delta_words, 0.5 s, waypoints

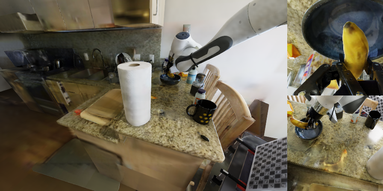R 213 275 811, 1 80 60, -98 14 -17, 39. Camera 378, -1 53 85, 100 2 0

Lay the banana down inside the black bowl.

R right 2 down 51 near 1 tipaway 0 close 1
